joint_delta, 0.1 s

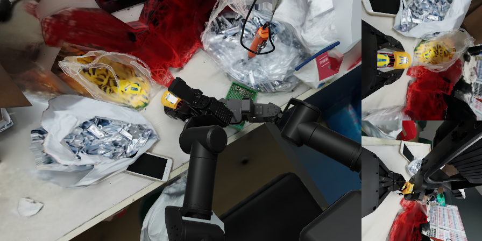R joints -13 -16 32 -66 -13 -13 29, 505 23 67, 56 80 -23, 82 -57 0, 0. L joints -37 3 -47 -67 76 18 74, 570 62 55, 54 26 -80, 44 -90 0, 62. Camera 291 204 1419, 15 -9 -98, -52 -85 0

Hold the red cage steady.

R502498501497501508499500 L500498496514497493488490
